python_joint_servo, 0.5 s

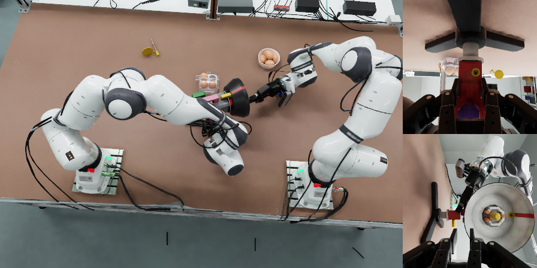R joints -13 46 20 -119 57 90 114, 344 -213 119, -55 83 8, 7 -5 100, 25. L joints -52 47 -43 -102 79 83 29, 224 -19 103, 81 29 -51, -34 94 -1, 36. Camera -302 10 1276, 36 1 -93, 6 -100 1
right.servo_j([-0.225, 0.798, 0.351, -2.073, 0.997, 1.565, 1.993])
right.gripper.move(0.025)
left.servo_j([-0.915, 0.826, -0.758, -1.784, 1.385, 1.441, 0.508])
left.gripper.move(0.036)

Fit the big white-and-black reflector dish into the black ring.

right.servo_j([-0.229, 0.819, 0.353, -2.061, 0.995, 1.559, 1.988])
left.servo_j([-0.838, 0.726, -0.774, -1.923, 1.452, 1.535, 0.515])
left.gripper.move(0.027)
